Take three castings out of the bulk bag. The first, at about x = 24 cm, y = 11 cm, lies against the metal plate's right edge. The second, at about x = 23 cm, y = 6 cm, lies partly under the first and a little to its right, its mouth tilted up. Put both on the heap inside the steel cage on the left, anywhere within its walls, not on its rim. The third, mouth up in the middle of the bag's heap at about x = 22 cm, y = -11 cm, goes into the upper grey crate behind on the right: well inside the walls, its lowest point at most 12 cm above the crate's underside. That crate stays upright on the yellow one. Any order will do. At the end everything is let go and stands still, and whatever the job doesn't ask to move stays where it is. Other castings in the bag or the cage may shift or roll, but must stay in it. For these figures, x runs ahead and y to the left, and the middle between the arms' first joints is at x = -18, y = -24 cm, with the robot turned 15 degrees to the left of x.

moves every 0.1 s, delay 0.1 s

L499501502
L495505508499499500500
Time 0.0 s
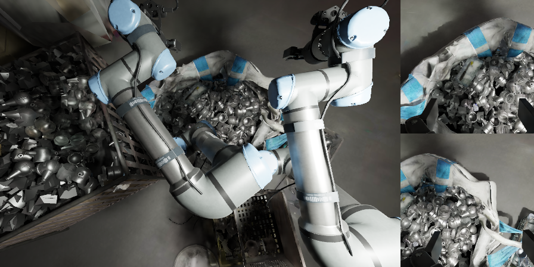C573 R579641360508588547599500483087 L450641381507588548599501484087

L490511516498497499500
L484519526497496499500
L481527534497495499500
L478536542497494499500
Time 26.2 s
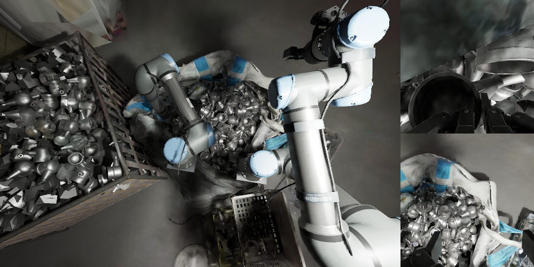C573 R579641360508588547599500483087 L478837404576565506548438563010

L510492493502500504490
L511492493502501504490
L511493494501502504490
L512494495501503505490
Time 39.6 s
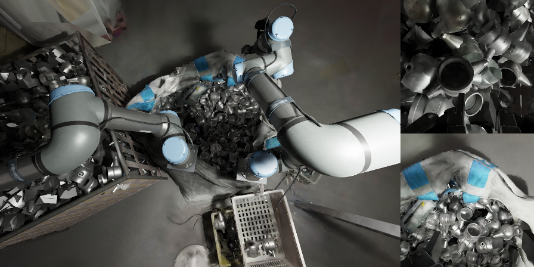C573 R546697411491590543599510500087 L273678286499593537587482546030

R456602520497493503500
R458604510497493504500
R460603500497493504500
R463602489497493504500
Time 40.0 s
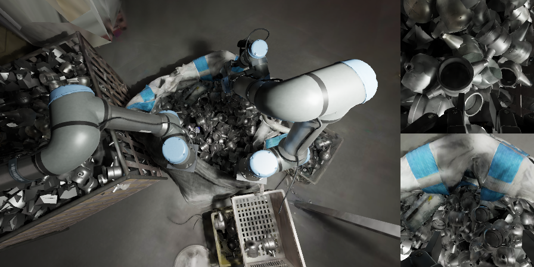C573 R531733417483590540598515508087 L273678286499593537587482546030

R467599480497493504500
R472595472497493504500
R476590465497493504500
R480583459497493503500
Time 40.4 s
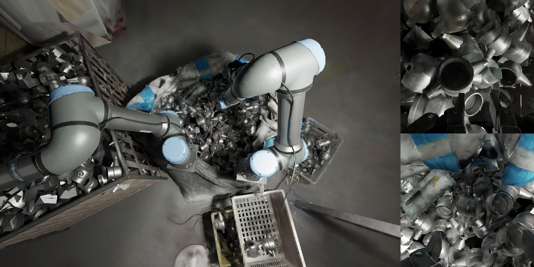C573 R520768408475590535597520516087 L273678286499593537587482546030

R485576454497494503500
R489567452498494503500
R492559451498495503500
R495551452498495503500
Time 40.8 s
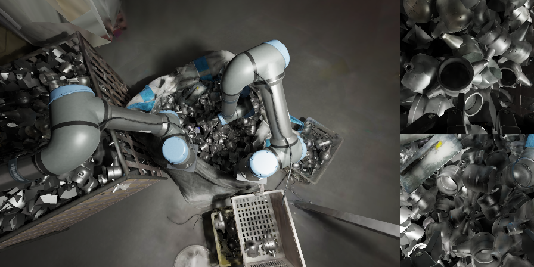C573 R515793392469590531594525523087 L273678286499593537587482546030

R498544453497495502500
R500537456498496502500
R501530460498496502500
R502524466498497502500
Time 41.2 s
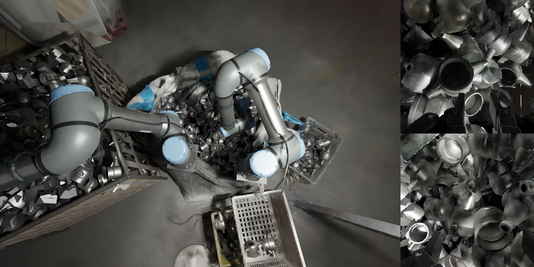C573 R515807376465590527592528527087 L273678286499593537587482546030

R502518472498497501500
R502512479
R501507487
R501503494
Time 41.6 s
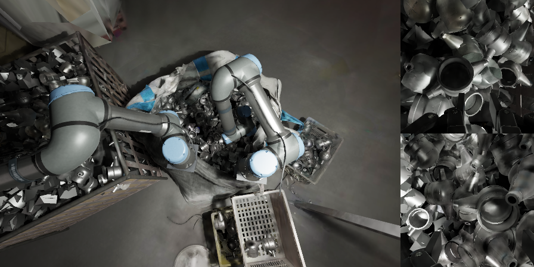C573 R515811368463590524591529529087 L273678286499593537587482546030

R500502498
hold
hold
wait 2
R498506502500500501460
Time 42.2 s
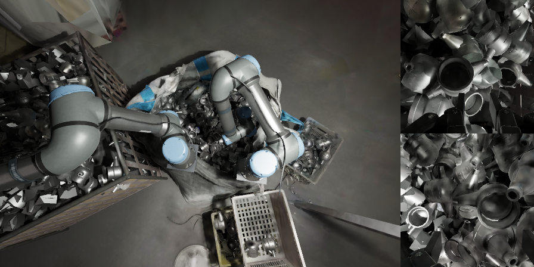C573 R515812368463590524591529529087 L273678286499593537587482546030

R497511504500500501460
R495515505500500501460
R496515504499500501461
R495516504499500501477
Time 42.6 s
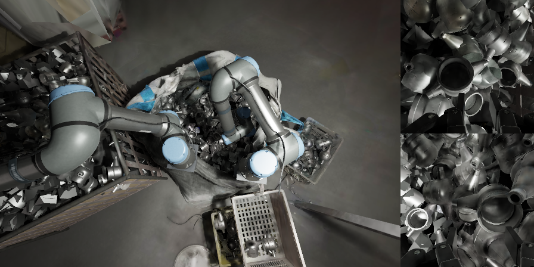C573 R514816369462589524591530529046 L273678286499593537587482546030

R495515504499500501486
R495515505
R496513504
R495514503
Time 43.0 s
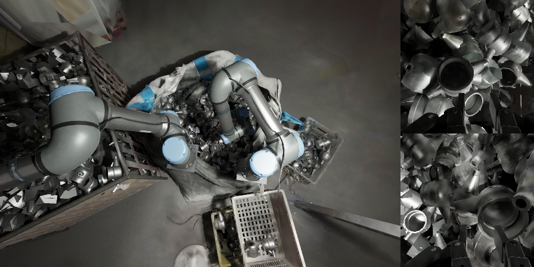C573 R512821371462589524591531529033 L273678286499593537587482546030

R495514503
R494516503
R494515504
R493515503
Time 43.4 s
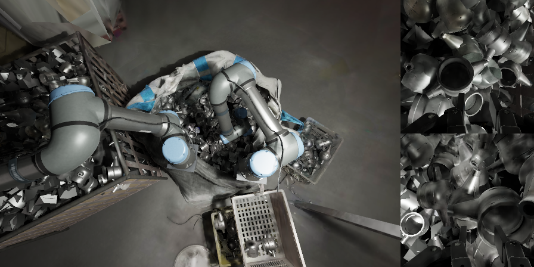C573 R510827372462589524591531529033 L273678286499593537587482546030

R496510502
R496510502
R496510502
R495512503
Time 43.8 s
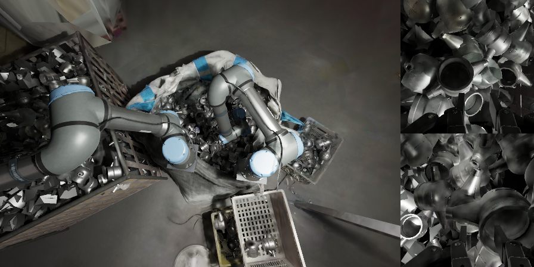C573 R509830373462589524591531529033 L273678286499593537587482546030

R496511502
R497508502
R498507501
R499503500
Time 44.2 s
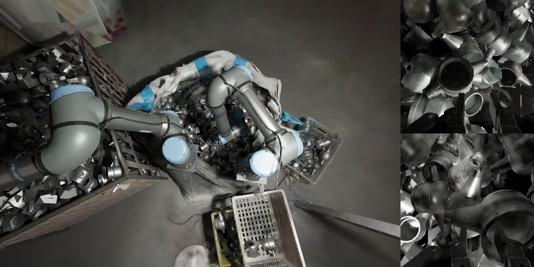C573 R507833374462589524591531529033 L273678286499593537587482546030

R500502500
R500500499500500500467
R500500500500500500467
R500500500500500500467
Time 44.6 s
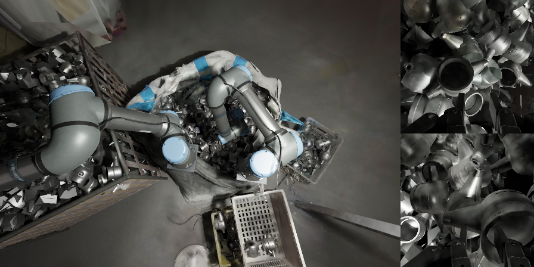C573 R507834374461589524590531529017 L273678286499593537587482546030

R501500500500500500482
R502499499499500501490
R500499500500500501490
R501499500500500500490
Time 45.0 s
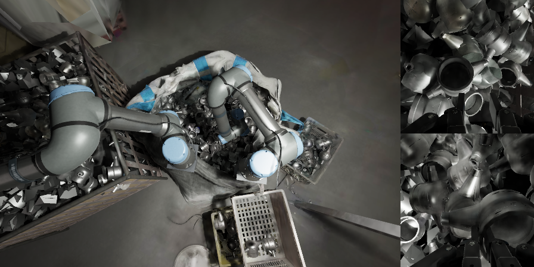C573 R508834374461589523590532528009 L273678286499593537587482546030

hold
hold
hold
hold
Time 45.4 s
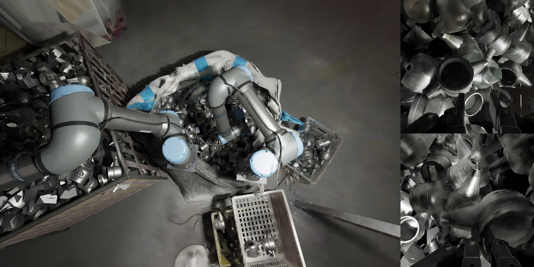C573 R508834374462589524591531528009 L273678286499593537587482546030

R500497500499499502490
R500495499499499503490
R500493499499498504490
R500493499500498504490
R494488497500497504490
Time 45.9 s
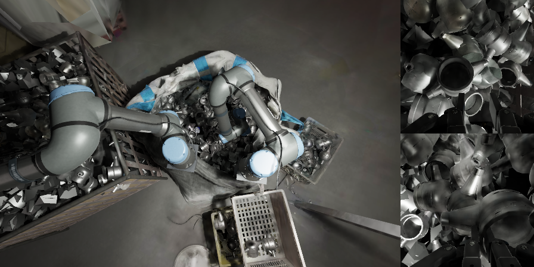C573 R508832374458588522589535530009 L273678286499593537587482546030

R488484494500498505490
R481480491500498503490
R479481491
R475476488
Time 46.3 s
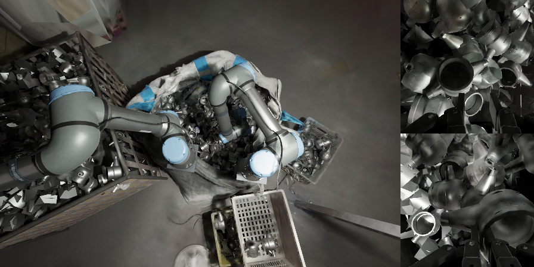C573 R503826370454586520587539532009 L273678286499593537587482546030

R474472487
R481460489501501500490
R489452493501501499490
R499441498501502497490
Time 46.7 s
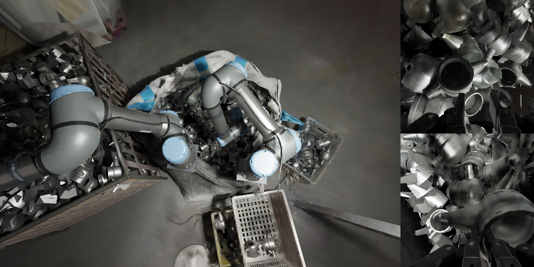C573 R496814367455587521587538531009 L273678286499593537587482546030

R502437499500502496490
R511434502501502496490
R515435502501502497490
R527440503500505495490
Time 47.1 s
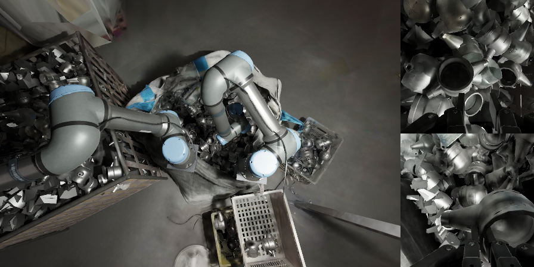C573 R499791366459589523590533529009 L273678286499593537587482546030

R535445503498508494490
R547453504496511492490
R552458504496512493490
R556463504496512493490
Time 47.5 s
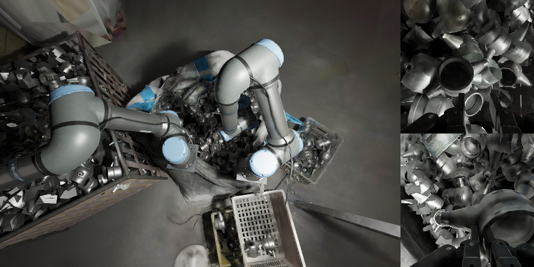C573 R514773367470593523595526517009 L273678286499593537587482546030

R557465504496512493490
R557465505496511492490
R558464505496512492490
R557464504496511493490
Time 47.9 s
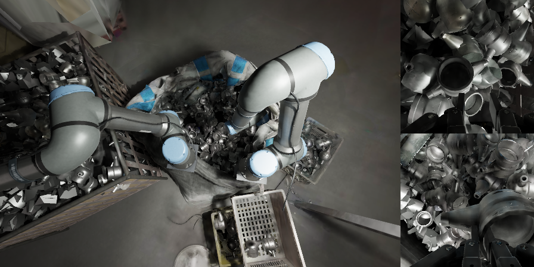C573 R535761368483596521598517502009 L273678286499593537587482546030

R557464503496512493490
R556463499496512493490
R556462496496512492490
R554461489496512492490
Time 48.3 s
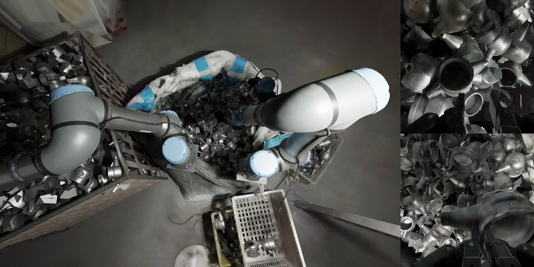C573 R556748367494598517599508486009 L273678286499593537587482546030

R553461485496512492490
R550460478497516496490
R547460475497519499490
R543461468498522502490
